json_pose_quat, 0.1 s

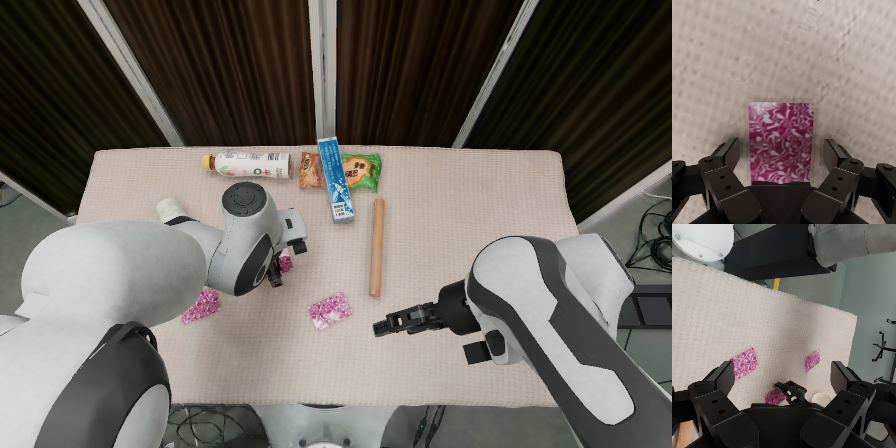R 324 -94 231, -18 68 -71, -18 68 71, 85. L 490 156 11, 0 0 -100, -93 -37 1, 76. Camera 214 4 914, 39 1 -92, 6 -100 1
{"right": {"position": [0.324, -0.094, 0.231], "rotation": [0.047, 0.119, -0.917, -0.379], "gripper": 0.085}, "left": {"position": [0.490, 0.156, 0.011], "rotation": [0.002, 0.828, -0.561, -0.001], "gripper": 0.076}}

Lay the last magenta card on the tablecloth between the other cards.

{"left": {"position": [0.490, 0.156, 0.014], "rotation": [0.001, 0.828, -0.561, 0.000]}}
